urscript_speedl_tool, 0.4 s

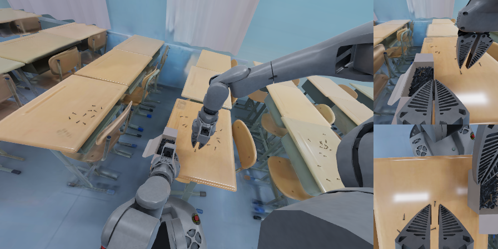R 146 562 400, 1 100 0, -98 0 21, 20. L 24 558 344, 14 60 79, 98 0 -18, 2. Base. Head -18 48. Camera 613, 12 72 69, 99 -16 0

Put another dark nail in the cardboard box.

speedl(in_tool([0.005, -0.002, 0.020, 0.00, 0.01, 0.01]), a=5) # right
rq_move(209) # right
speedl(in_tool([0.000, 0.000, 0.000, 0.00, 0.00, 0.00]), a=5) # left
rq_move(255) # left
set_base([0.000, 0.000, 0.000])
set_head([0.00, 0.00])
